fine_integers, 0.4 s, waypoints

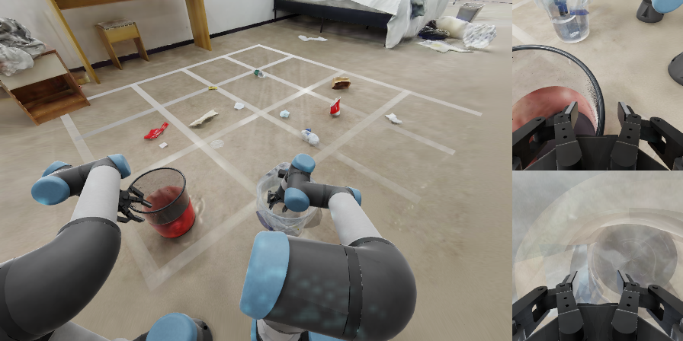R 457 -105 140, 3 27 -96, -10 -96 -27, 49. L 368 404 255, -5 -70 -71, -99 14 -6, 51. Camera -74 -36 924, 69 2 -72, 0 -100 -3
45684,-10545,14026,-28669,1476,-223,4927,36813,40415,25463,16140,-18985,7312,5105

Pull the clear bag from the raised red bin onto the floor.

45660,-10626,20151,-28669,1471,-204,4948,36863,44850,30255,16102,-19000,7395,5793
